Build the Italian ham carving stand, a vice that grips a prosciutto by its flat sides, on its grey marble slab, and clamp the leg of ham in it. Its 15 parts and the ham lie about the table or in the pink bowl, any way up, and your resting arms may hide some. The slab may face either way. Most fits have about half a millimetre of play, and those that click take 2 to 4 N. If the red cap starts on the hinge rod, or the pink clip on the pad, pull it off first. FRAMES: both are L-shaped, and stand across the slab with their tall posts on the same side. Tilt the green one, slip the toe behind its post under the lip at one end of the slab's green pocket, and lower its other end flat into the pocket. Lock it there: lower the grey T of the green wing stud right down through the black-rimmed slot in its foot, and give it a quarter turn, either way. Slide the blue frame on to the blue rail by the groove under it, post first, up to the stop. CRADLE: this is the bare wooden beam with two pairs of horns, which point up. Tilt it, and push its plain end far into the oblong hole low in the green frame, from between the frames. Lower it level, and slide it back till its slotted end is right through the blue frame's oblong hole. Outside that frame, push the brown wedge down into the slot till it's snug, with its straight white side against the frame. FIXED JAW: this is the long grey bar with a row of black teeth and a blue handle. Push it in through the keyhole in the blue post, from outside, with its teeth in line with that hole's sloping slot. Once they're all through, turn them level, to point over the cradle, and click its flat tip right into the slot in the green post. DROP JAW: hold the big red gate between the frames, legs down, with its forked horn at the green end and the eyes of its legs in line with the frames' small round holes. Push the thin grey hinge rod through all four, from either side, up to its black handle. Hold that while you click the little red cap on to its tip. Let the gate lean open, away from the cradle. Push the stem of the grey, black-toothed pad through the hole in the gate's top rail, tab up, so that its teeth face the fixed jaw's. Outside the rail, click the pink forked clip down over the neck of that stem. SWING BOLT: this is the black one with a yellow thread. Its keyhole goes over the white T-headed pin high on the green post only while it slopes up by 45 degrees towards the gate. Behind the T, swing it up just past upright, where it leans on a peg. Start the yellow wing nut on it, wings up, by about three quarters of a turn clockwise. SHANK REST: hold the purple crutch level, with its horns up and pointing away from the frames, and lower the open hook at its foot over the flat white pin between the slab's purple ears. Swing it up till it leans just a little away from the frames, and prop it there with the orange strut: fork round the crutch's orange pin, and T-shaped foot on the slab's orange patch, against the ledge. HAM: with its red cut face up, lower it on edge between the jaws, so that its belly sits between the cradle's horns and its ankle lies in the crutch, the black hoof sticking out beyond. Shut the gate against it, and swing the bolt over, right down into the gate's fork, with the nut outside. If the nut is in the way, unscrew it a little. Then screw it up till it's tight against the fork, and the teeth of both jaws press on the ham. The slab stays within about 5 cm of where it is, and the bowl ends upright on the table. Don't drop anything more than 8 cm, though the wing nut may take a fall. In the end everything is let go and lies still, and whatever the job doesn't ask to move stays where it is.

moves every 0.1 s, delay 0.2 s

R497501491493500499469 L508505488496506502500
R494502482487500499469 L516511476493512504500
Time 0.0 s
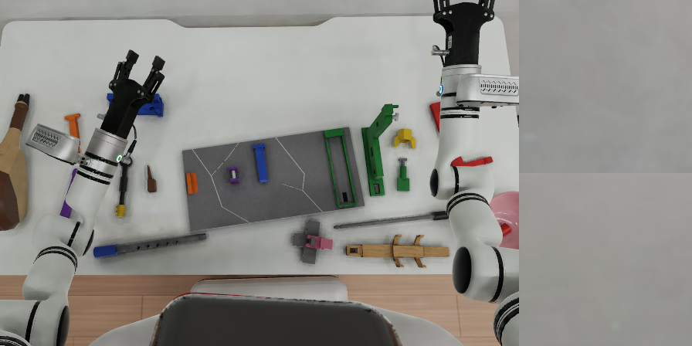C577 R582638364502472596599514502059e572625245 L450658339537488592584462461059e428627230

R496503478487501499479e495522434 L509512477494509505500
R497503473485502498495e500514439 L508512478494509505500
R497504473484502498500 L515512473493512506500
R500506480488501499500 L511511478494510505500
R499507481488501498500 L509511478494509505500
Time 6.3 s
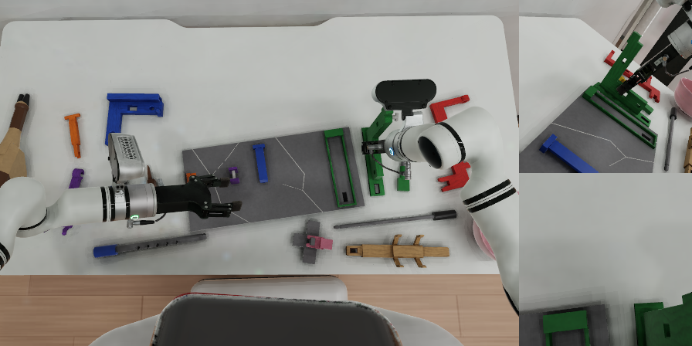C577 R561705311498597525600501506028e586622243 L487683282587546515540449424059e402612230

R500502501
R500500501
hold
hold
R500499501500500499472
R500499501500500500472
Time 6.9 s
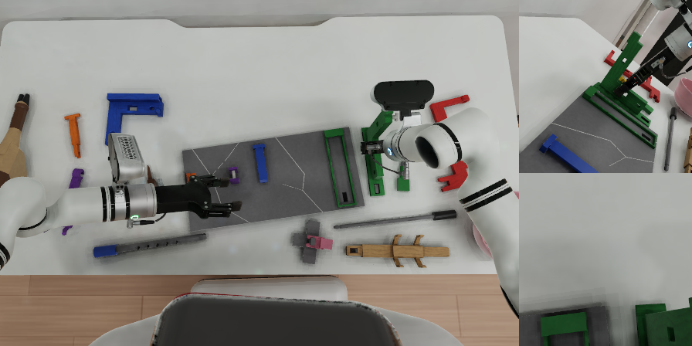C577 R561707311498597525600501506028e586623243 L487683282587546515540449424059e402612230

R500500500500500500483
R500500500500500500487
R501500500500500500487
R501500500500500500487
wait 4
R493482497499499500490
R486464493498498500490
R476467492497497500490
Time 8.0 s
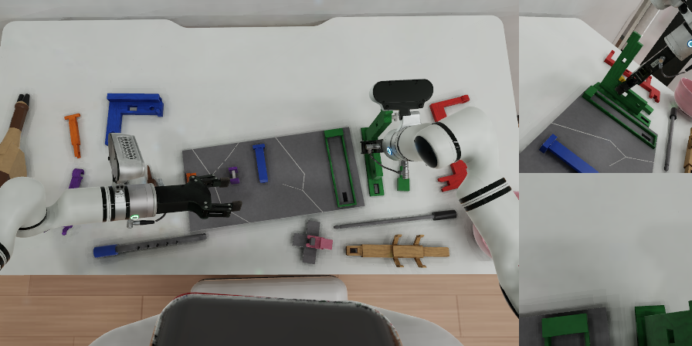C577 R560706311498597524600500507014e585622244 L487683282587546515540449424059e402612230

R473481492496497499490
R474489490495497499490
R478492493497497500490
R484499495498497500490
R486504496
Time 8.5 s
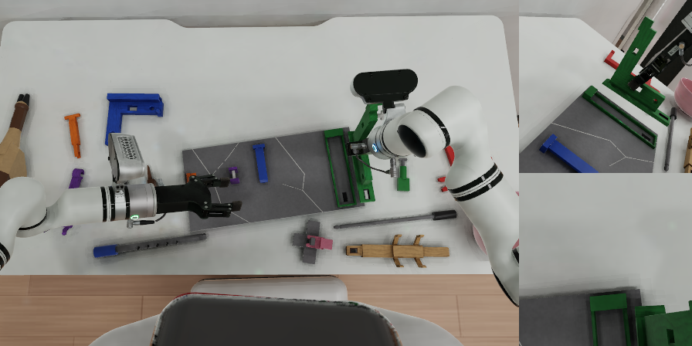C577 R550695306498598518599500510014e582621249 L487683282587546515540449424059e402612230

R488505497498499500490
R490504499e497496508
R491503499499499500490e499495507
R493502499
R495502500499499499490
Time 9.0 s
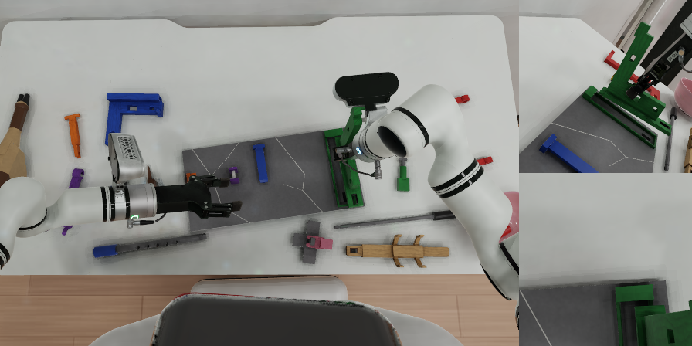C577 R544697304498599514599500512014e579620251 L487683282587546515540449424059e402612230

R494503499
R493502499
R496501500
R498500501e501497504
Re502497504
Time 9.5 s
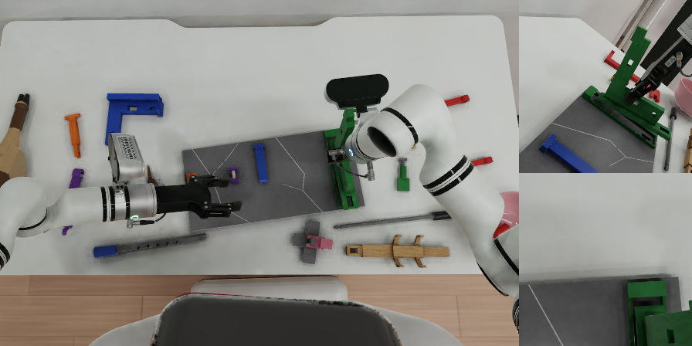C577 R542698303498599513599500514014e578620252 L487683282587546515540449424059e402612230

R500499502
R501499502
hold
hold
R501499501500499500506
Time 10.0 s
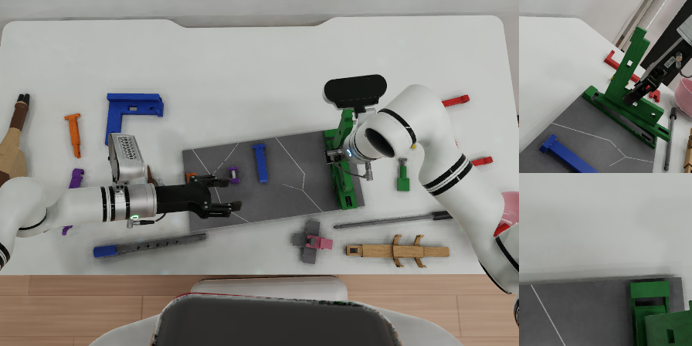C577 R541699303498599513599500514014e578619253 L487683282587546515540449424059e402612230

R501499502
R501501502
R500503501
R500505500
R499506500
R500506500501500500500
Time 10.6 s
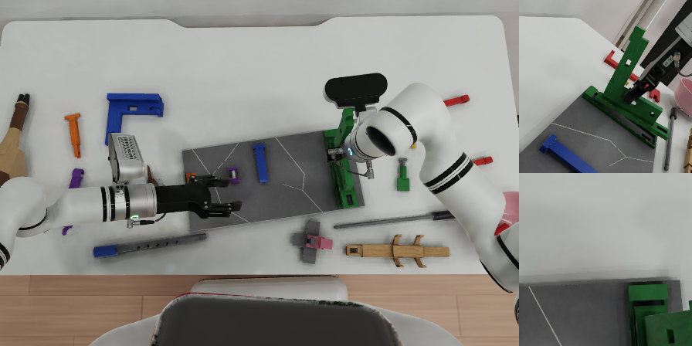C577 R542699304498599513599500514014e578619253 L487683282587546515540449424059e402612230

R499506499e505499499
R499504498e505498500
hold
hold
hold
